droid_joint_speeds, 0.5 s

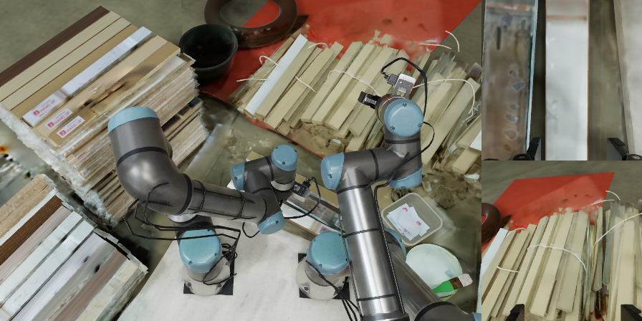R joints -78 -41 -123 -62 75 -152, 344 -317 446, 70 -12 -70, -32 -94 -15, 88. L joints 21 -100 146 -136 -90 230, 231 -51 41, 0 1 -100, -88 48 0, 64. Camera -472 22 1418, 54 4 -84, 4 -100 -2

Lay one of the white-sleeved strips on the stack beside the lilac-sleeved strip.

[0.00, 0.00, 0.00, 0.00, 0.00, 0.00, 0.00, 0.00, 0.10, 0.04, -0.13, 0.00, 0.00, 0.26]
